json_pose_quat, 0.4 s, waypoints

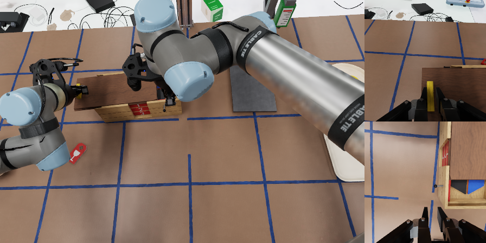R 531 44 188, 0 0 -100, 100 8 0, 19. L 615 369 136, 64 5 -77, 9 -100 0, 17. Camera 177 -12 798, 42 4 -91, -2 -100 -5
{"right": {"position": [0.531, 0.044, 0.188], "rotation": [0.001, 0.678, 0.735, 0.000], "gripper": 0.019}, "left": {"position": [0.615, 0.369, 0.136], "rotation": [0.013, -0.940, -0.041, -0.340], "gripper": 0.017}}

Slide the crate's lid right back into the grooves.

{"right": {"position": [0.525, 0.025, 0.193], "rotation": [0.001, 0.679, 0.734, 0.000], "gripper": 0.018}, "left": {"position": [0.618, 0.340, 0.134], "rotation": [0.013, -0.940, -0.040, -0.339]}}
